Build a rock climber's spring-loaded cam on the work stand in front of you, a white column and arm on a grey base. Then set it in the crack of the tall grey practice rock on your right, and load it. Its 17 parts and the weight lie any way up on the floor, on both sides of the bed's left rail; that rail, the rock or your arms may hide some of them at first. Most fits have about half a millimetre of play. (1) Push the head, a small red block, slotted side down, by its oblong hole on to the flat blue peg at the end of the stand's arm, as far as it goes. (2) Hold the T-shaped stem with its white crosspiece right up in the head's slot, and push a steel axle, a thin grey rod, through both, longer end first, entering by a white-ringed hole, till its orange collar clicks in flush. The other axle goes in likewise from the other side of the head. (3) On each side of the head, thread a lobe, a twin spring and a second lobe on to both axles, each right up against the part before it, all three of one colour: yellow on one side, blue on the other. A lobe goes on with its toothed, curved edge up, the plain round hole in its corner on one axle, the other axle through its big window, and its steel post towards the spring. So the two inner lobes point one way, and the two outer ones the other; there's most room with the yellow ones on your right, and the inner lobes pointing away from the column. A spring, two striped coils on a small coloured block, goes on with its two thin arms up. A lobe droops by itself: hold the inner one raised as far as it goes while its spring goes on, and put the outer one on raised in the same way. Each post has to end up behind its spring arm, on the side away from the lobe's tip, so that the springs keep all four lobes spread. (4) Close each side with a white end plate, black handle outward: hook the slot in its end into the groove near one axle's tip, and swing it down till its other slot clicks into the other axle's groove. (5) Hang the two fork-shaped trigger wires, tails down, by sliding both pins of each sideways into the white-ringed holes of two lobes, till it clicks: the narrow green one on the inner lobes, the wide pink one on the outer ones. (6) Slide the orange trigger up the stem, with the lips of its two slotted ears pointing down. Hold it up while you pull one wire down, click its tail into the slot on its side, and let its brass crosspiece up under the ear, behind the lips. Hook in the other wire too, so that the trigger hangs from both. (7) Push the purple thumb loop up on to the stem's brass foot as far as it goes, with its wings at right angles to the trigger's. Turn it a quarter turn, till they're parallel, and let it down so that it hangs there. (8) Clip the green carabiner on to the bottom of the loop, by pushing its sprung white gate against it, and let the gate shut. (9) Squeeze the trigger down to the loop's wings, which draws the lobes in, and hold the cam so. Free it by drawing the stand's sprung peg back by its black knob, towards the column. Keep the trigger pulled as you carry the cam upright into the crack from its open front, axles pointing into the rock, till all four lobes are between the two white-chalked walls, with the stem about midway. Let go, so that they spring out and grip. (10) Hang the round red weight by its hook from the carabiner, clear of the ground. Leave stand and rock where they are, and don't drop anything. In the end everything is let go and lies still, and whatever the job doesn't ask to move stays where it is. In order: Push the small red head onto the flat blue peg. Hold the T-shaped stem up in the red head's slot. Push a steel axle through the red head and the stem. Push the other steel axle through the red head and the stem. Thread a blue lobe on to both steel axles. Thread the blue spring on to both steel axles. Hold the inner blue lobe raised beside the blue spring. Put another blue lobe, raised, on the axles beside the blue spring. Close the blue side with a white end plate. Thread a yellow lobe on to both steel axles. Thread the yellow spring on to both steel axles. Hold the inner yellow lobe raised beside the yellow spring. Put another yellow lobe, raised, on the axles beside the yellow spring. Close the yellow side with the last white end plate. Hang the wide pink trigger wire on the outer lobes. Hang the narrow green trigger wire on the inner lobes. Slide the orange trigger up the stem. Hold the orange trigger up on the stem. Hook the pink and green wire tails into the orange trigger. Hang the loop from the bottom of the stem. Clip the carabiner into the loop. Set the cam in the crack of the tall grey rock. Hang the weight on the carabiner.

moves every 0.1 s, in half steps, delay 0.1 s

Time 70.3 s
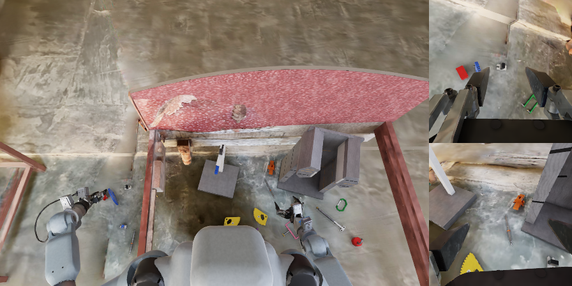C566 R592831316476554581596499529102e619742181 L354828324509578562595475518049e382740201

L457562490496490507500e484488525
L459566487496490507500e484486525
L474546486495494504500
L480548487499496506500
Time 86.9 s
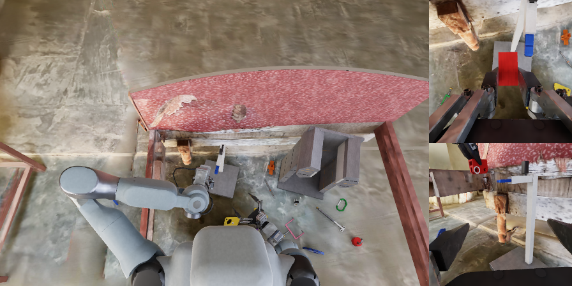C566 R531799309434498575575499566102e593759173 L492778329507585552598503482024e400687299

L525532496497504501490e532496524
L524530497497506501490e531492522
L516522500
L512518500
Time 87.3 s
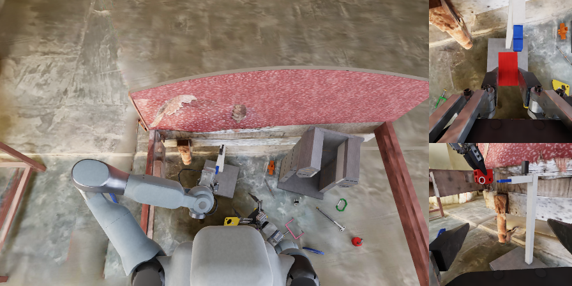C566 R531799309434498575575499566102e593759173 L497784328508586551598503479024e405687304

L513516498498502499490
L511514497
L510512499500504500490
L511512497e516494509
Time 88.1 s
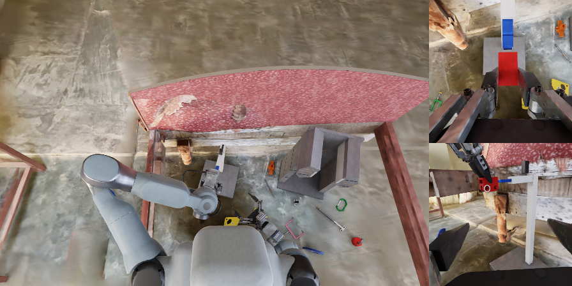C566 R531799309434498575575499566102e592760173 L501788328510586550597503476024e410688307

hold
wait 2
L500502504496504498490
L501504510496504495490
L499502515
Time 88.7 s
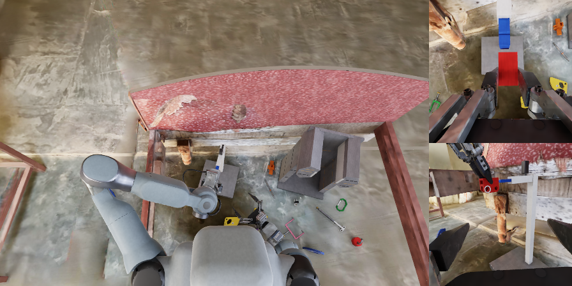C566 R531799309434498575575499566102e592760173 L502788328511586549597502474024e410688307

L500500512
L501500510
L502500513
L504500514
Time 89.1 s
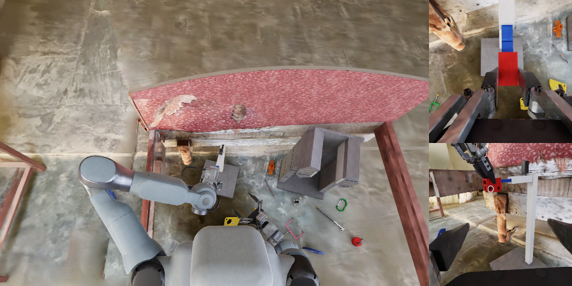C566 R531799309434498575575499566102e592760173 L502789330512587549597501475024e408688306

L500500500
L500500500
L498498499
L500498500
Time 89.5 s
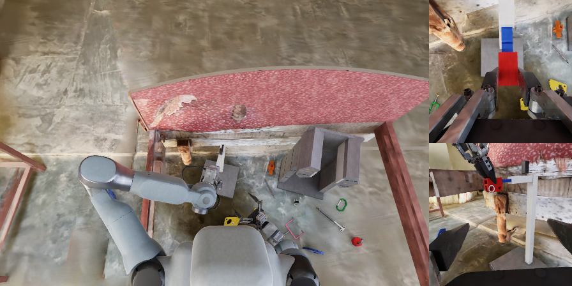C566 R531799309434498575575499566102e592760173 L502789331512587548597501475024e408688306

L498496499
L496496498
L498496499
hold
L499498506
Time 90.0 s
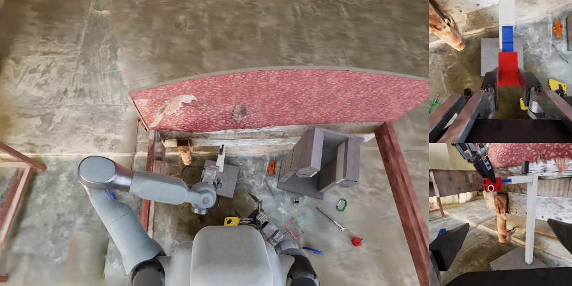C566 R531799309434498575575499566102e592760173 L502788331512587548597501475024e408688306

L500498512
L499498511
L499496515
L498496517
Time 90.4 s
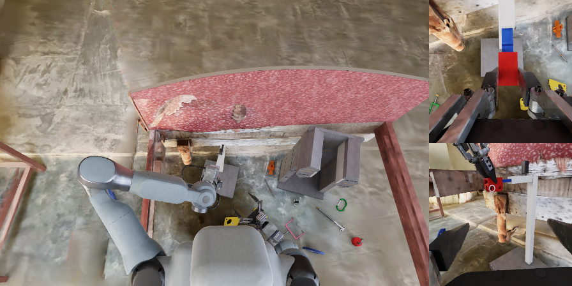C566 R531799309434498575575499566102e592760173 L502788332513587548597500474024e408688306

L496496516
L495496518e492512498
L496496520e492514498
L494496519
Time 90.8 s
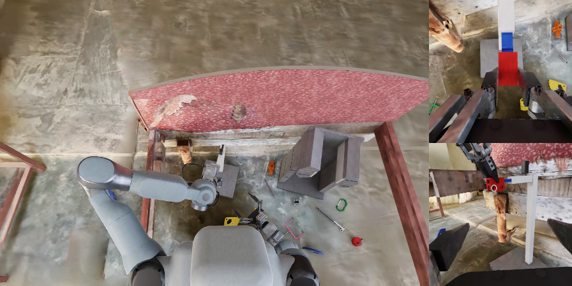C566 R531799309434498575575499566102e592760173 L502788333513587547596500473024e407689306

L493496521
L493496526
L493496526
L500500500500500500490
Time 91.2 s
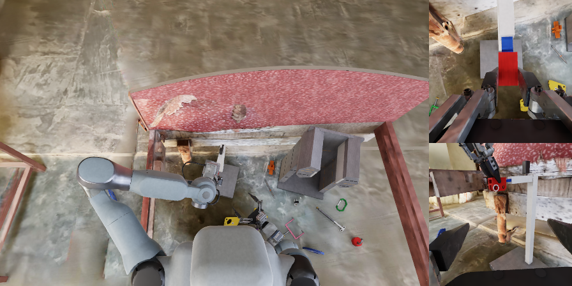C566 R531799309434498575575499566102e592760173 L503788334513587547596500473024e407689306

L500500500
hold
L500500504
L500500504
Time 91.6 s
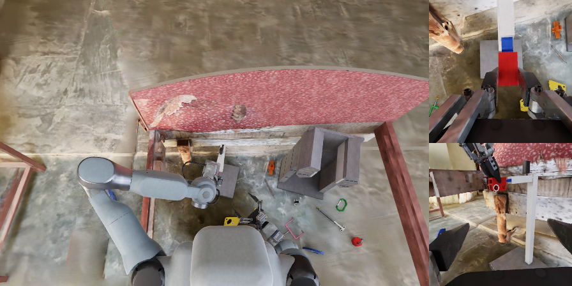C566 R531799309434498575575499566102e592760173 L503788334513587547596500473024e407690306

L497500510
L496498516502498501490
L494498519504496502490
L490498522503496504490
L500500500500500500490
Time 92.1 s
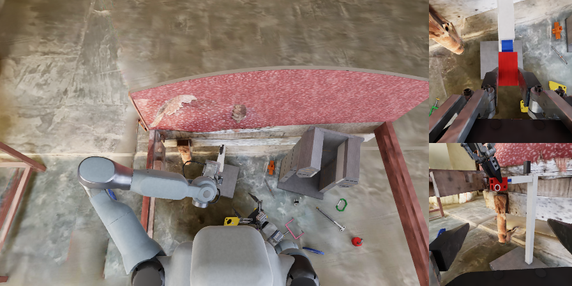C566 R531799309434498575575499566102e592760173 L503788335513587547596500473024e407690306

L500500500
hold
L498498504
L497496501
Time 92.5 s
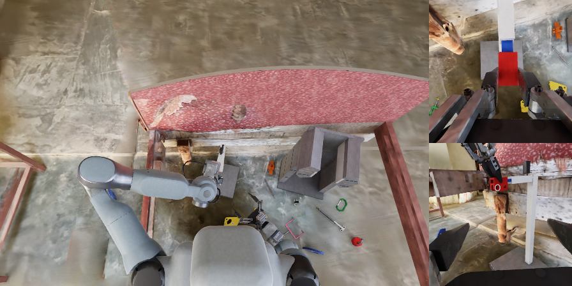C566 R531799309434498575575499566102e592760173 L503788335513587547596500473024e408689306

hold
hold
L497498510502498501490
L494498515503498504490
L491498520504496505490
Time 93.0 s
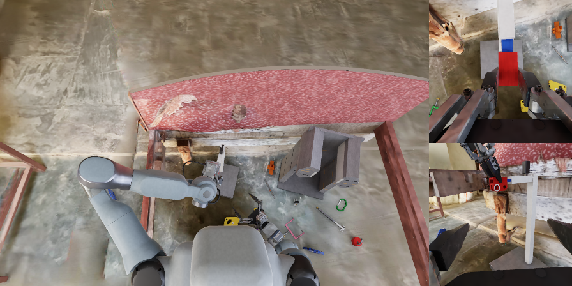C566 R531799309434498575575499566102e592760173 L503788335513587547596501473024e408689306

L488496523504496505490
L487496525506496506490
L500500500500500500490
L500500500
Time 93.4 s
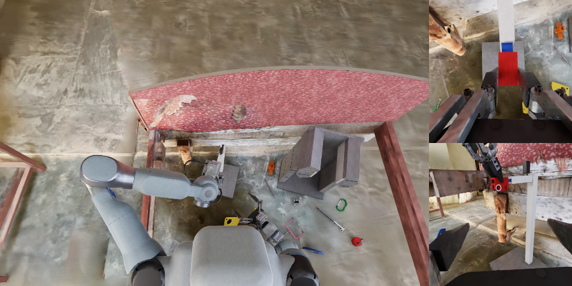C566 R531799309434498575575499566102e592760173 L503789336511587548596503473024e409689307

hold
hold
L498500504
L495498509503498504490
L491498513504498505490
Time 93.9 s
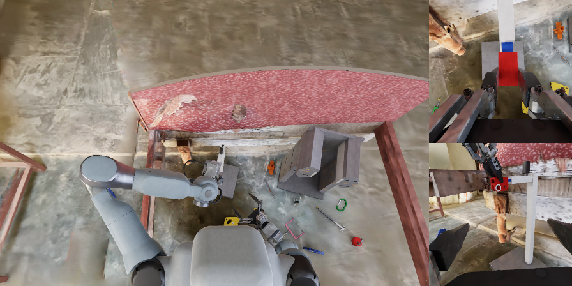C566 R531799309434498575575499566102e592760173 L503789336512587548596502473024e409689307

L489498517504498505490
L484498521504496505490
L500500500500500500490
L500500500
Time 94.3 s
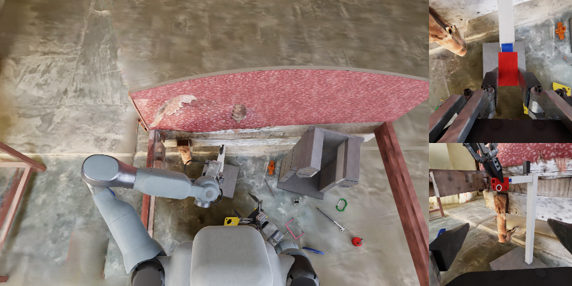C566 R531799309434498575575499566102e592760173 L503789336510587549596504473024e410689308

L500498500
L498498499
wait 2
L497498494
L496498486
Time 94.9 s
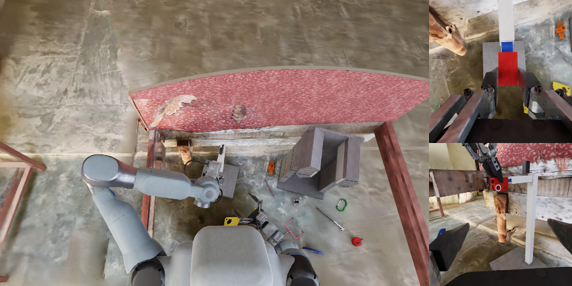C566 R531799309434498575575499566102e592760173 L503789336510587548596504473024e410689307

L495498484501498498490
L494498481
L494498478501498498490
L493498483
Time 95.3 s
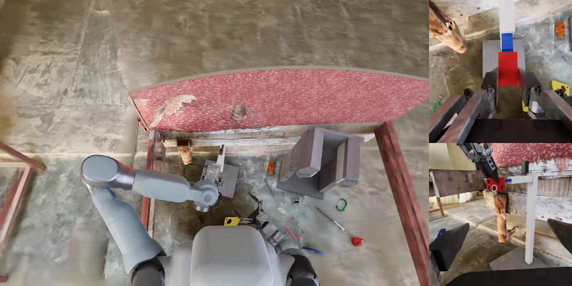C566 R531799309434498575575499566102e592760173 L502789333511587549597503474024e409689307

L496498486
L496498486501500498490
L496498486
L496500486499498497490
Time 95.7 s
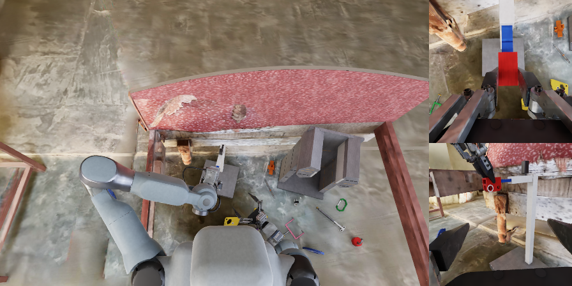C566 R531799309434498575575499566102e592760173 L502788330511586549597502474024e409689307

L498500492
L497500496
hold
hold
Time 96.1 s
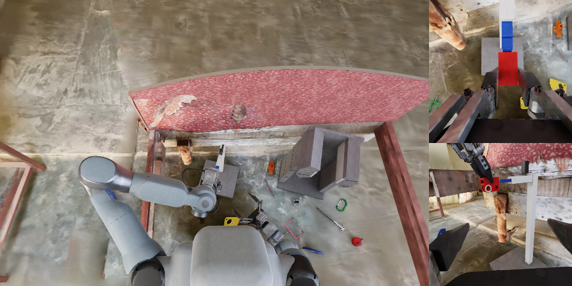C566 R531799309434498575575499566102e592760173 L501788329512586549597501475024e408690306

L502502501
L504504502499502502490
L505502507
L504500509
L503500511
L505500512
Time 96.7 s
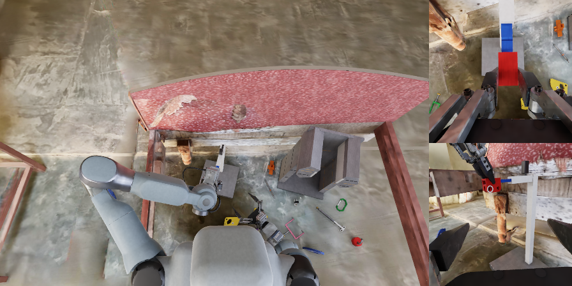C566 R531799309434498575575499566102e592760173 L502789330511587549597502475024e409690307

L505500512
L500500500
L500500500
L500498500
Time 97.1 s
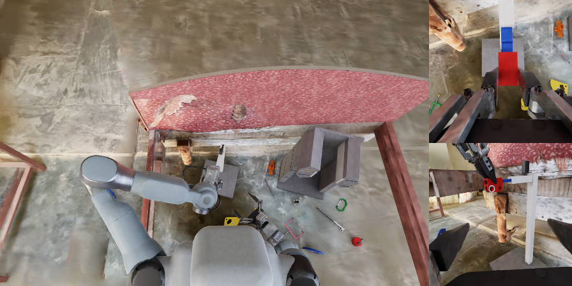C566 R531799309434498575575499566102e592760173 L502789331511587549597502475024e409690307

L500498500
L498496499
hold
hold
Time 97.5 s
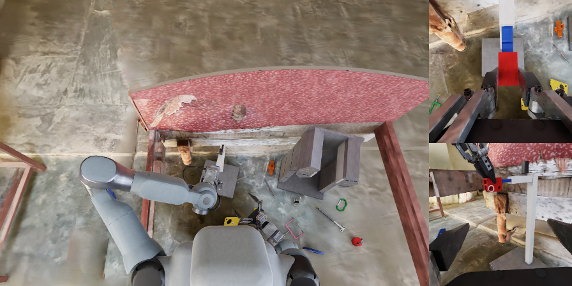C566 R531799309434498575575499566102e592760173 L502788331511587549597502475024e408690307

L502498505
L500498512
L499498515
L498498517
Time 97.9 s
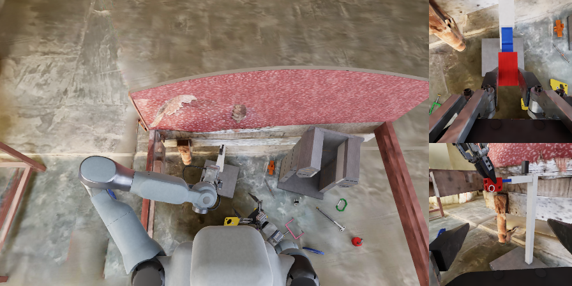C566 R531799309434498575575499566102e592760173 L502788331512587548597502474024e408690306

L498498520
L497498519
L496498520
L495498522
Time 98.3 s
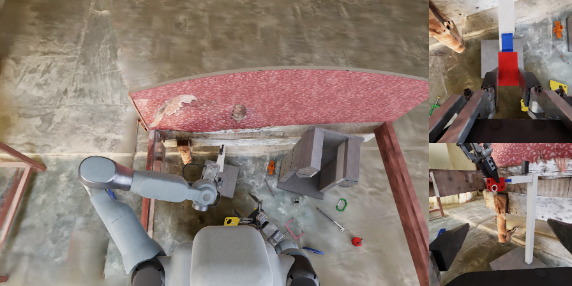C566 R531799309434498575575499566102e592760173 L502789333512587548596501473024e408689306

L495498522
L492498523
L500500500500500500490
L500500500
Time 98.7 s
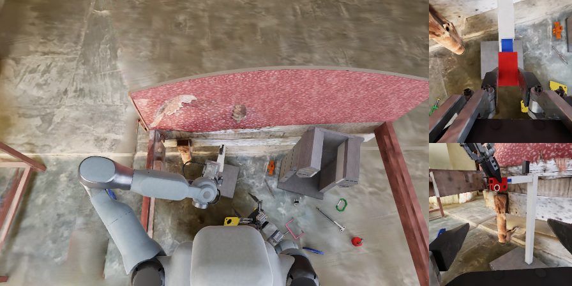C566 R531799309434498575575499566102e592760173 L503789335513587548596501473024e408689306

hold
L500500504
L500500504
L497500510
L496500516
L493500521502498501490
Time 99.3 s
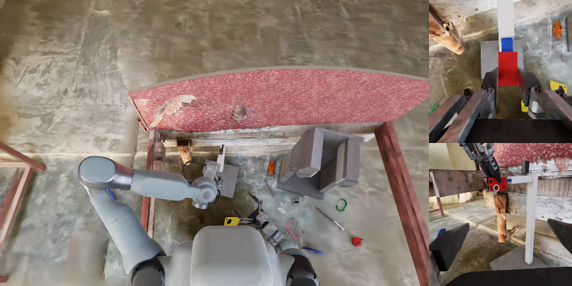C566 R531799309434498575575499566102e592760173 L503789335513587548596501473024e408689306

L492500523503496504490
L500500500500500500490
L500500500
hold
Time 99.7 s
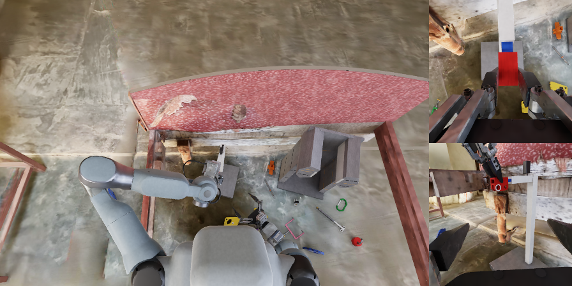C566 R531799309434498575575499566102e592760173 L503789336513587548596501472024e408689306

L499498502
hold
L498496499
L499496502
L500498504
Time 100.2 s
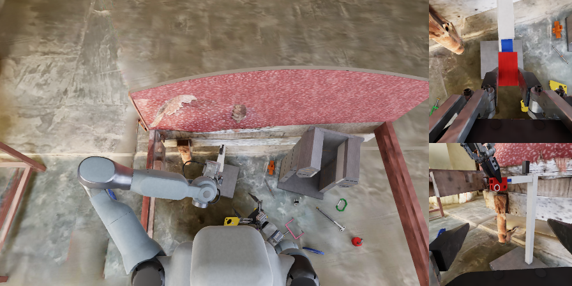C566 R531799309434498575575499566102e592760173 L503788335513587547596501472024e408689306

L499498511504498502490
L496496516
L493496521504496505490
L491496525504496505490
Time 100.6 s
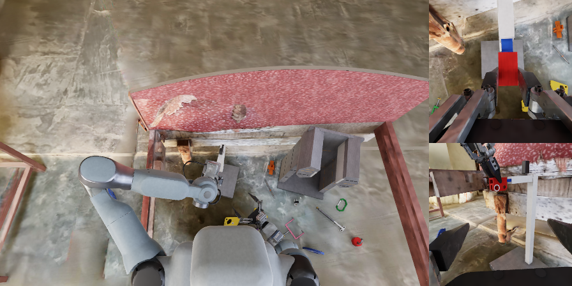C566 R531799309434498575575499566102e592760173 L503789335512587547596502472024e408689306

L487496527504494505490
L500500500500500500490
L500500500
hold
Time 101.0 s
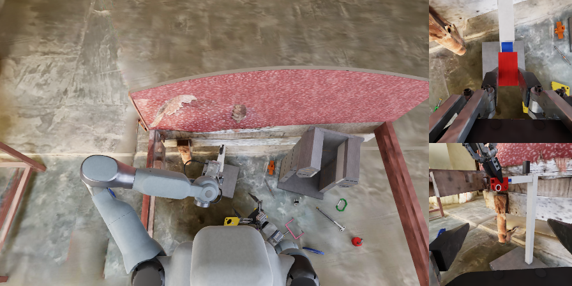C566 R531799309434498575575499566102e592760173 L503789336511587548596503472024e409689307

L498498504
L499496502
L499498502
L498498504
L495498509502498501490
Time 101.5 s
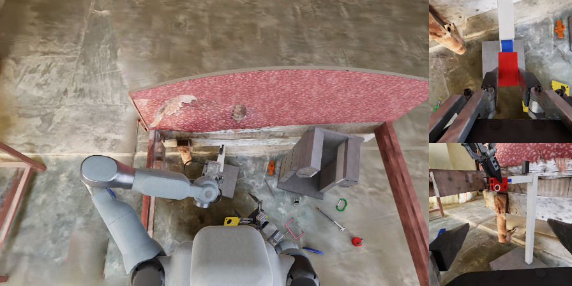C566 R531799309434498575575499566102e592760173 L503789335511587547596503472024e409689307

L494498515503498504490
L491498520504496505490
L487498525504496505490
L500500500500500500490
L500500500
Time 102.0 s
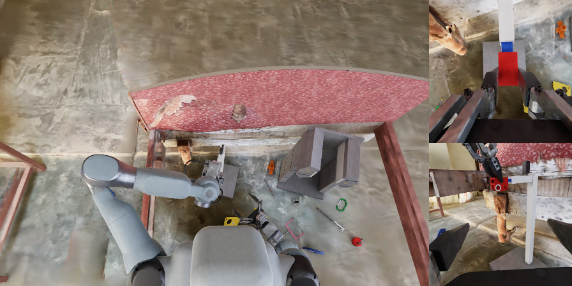C566 R531799309434498575575499566102e592760173 L503789336510587548596504472024e410689308

L500498500
hold
hold
L498500495
L498500487501498498490
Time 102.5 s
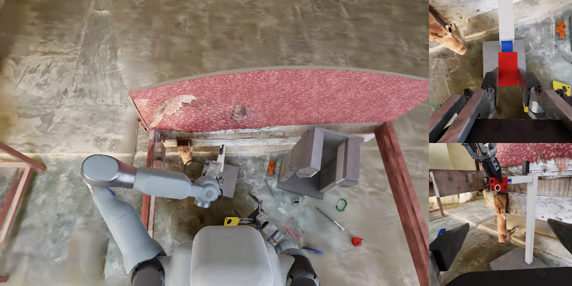C566 R531799309434498575575499566102e592760173 L503789335510587548596504473024e410689307

L497500485
L495500479
L498500487
L500500488501500498490
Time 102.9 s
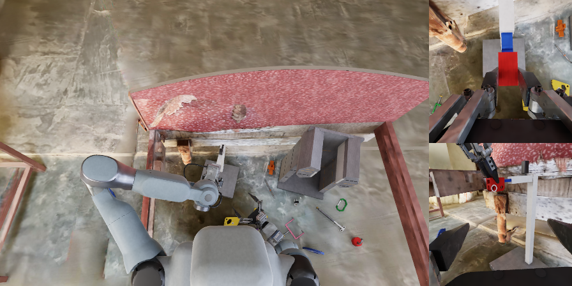C566 R531799309434498575575499566102e592760173 L502788332510587548596503474024e409689307

L498500487
L499500486501500498490
L499500486
L499500486501498498490
